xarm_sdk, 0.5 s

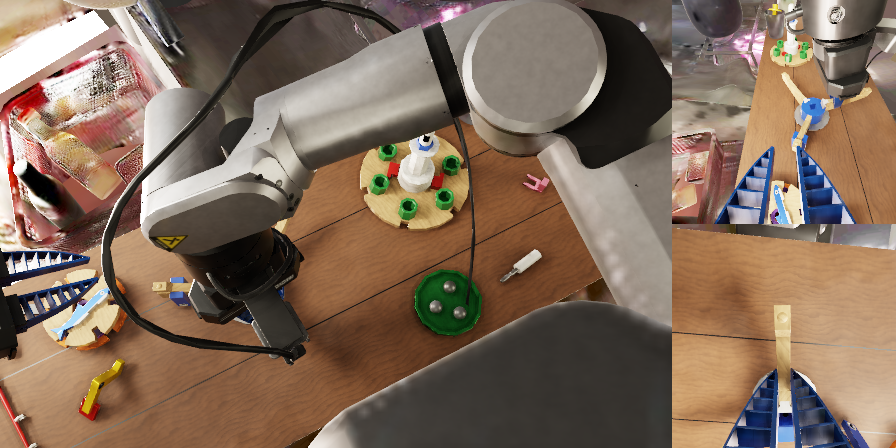R 305 25 193, -23 -3 -97, -11 99 0, 10. L 403 182 296, 2 -86 -51, -100 -3 0, 22. Camera 131 19 878, 32 -16 -93, -45 -89 0
right.set_servo_cartesian([304.7, 25.5, 193.1, -179.8, -13.6, -173.5])
right.set_gripper_position(85)
left.set_servo_cartesian([402.9, 182.3, 295.8, 179.7, -59.2, -88.1])
left.set_gripper_position(180)

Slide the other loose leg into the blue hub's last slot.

right.set_servo_cartesian([304.8, 25.0, 185.4, -179.8, -13.5, -173.4])
right.set_gripper_position(0)
left.set_servo_cartesian([402.8, 182.1, 295.7, 179.7, -59.2, -88.1])
left.set_gripper_position(185)
